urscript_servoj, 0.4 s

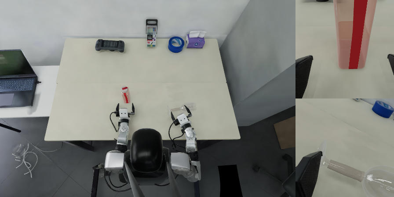R joints 7 -26 -9 -27 5 16 22, 303 -187 93, 93 30 -22, 36 -87 34, 82. L joints -5 0 -4 -6 0 9 8, 350 136 49, 99 2 -16, 2 -100 1, 82. Camera -48 10 1067, 40 -1 -92, 1 -100 2
servoj([0.1268, -0.4534, -0.1501, -0.4740, 0.0883, 0.2802, 0.3920]) # right
rq_move(0) # right
servoj([-0.0787, -0.0086, -0.0741, -0.1038, -0.0039, 0.1567, 0.1460]) # left
rq_move(0) # left

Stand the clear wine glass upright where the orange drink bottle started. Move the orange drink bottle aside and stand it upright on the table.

servoj([-0.0066, -0.7828, -0.1875, -0.1415, 0.0800, -0.0807, 0.7608]) # right
rq_move(34) # right
servoj([-0.0835, -0.0076, -0.0812, -0.1015, 0.0028, 0.1524, 0.1517]) # left
